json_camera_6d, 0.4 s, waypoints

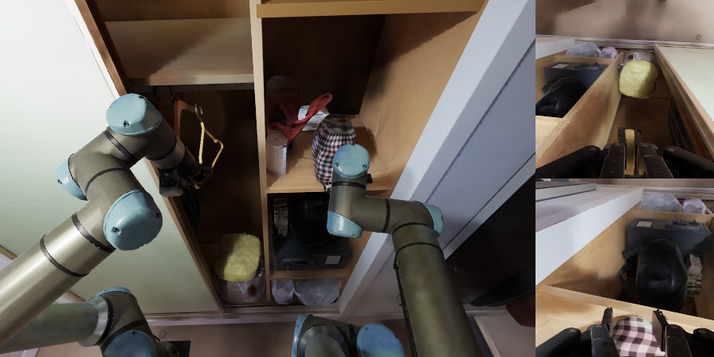R 253 32 840, 24 23 94, -96 21 20, 43. L -193 15 718, 12 40 91, -99 13 7, 9. Camera 1962, -2 -69 -73
{"right": {"position": [0.253, 0.032, 0.840], "rotation": [0.158, 0.950, -0.269, -0.957, 0.215, 0.196], "gripper": 0.043}, "left": {"position": [-0.193, 0.015, 0.718], "rotation": [0.089, 0.908, -0.409, -0.989, 0.129, 0.073], "gripper": 0.009}}

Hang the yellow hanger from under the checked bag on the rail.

{"right": {"position": [0.253, 0.032, 0.840], "rotation": [0.158, 0.950, -0.268, -0.957, 0.215, 0.196], "gripper": 0.043}, "left": {"position": [-0.214, -0.068, 0.758], "rotation": [0.034, 0.965, -0.259, -0.999, 0.036, 0.002], "gripper": 0.000}}
